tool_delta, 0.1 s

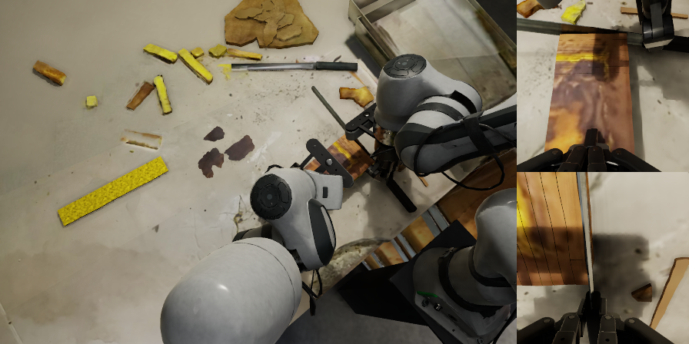R 317 908 279, 18 94 -29, 79 4 61, 17. L 141 884 252, 35 88 31, 64 1 -77, 1. Camera 943, 0 95 31, 100 0 0

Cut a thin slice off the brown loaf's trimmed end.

R514510506495500502483 L511492506499503499499
